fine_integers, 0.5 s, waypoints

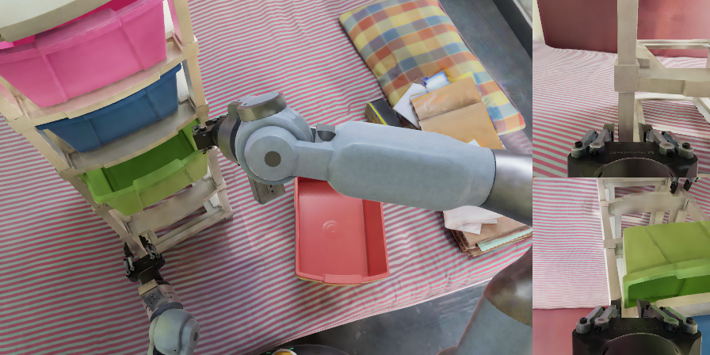R 531 82 535, 59 32 -74, -33 93 14, 22. L 484 317 132, 88 34 -35, 36 -93 -1, 33. Camera 106 45 1241, 40 -7 -91, -19 -98 0
53051,8170,53547,-3497,24016,3300,2196,48397,31690,13168,-23762,-4340,-16534,3311

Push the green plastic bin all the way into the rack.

47543,7612,55056,-5087,21601,2686,0,48380,31742,13145,-23872,-4259,-16563,3410
